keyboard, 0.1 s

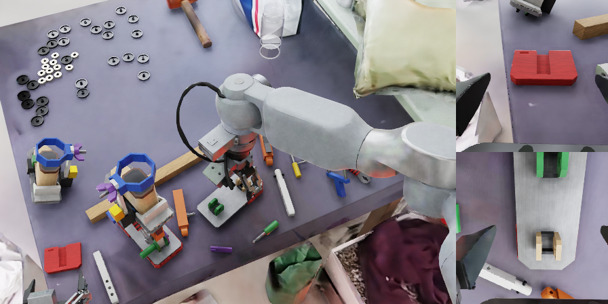R 15 970 537, -3 100 -4, -69 1 73, 96. L -365 993 333, -19 36 91, 98 1 20, 98. Camera 1030, 0 84 55, 100 0 0

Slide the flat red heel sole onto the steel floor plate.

R> x1 L> a1 f2 s1 x1
